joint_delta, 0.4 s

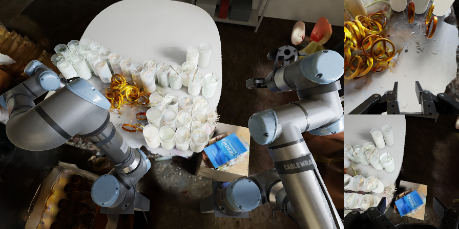R joints -72 -52 -112 -77 82 16, 370 -332 429, 49 1 -87, 0 -100 -1, 88. L joints -41 -104 -101 -86 74 139, 458 489 141, -2 -44 -90, -100 -4 4, 37. Camera -88 -9 1011, 49 3 -87, 3 -100 -2

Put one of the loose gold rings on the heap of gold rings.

L365699272633552407501
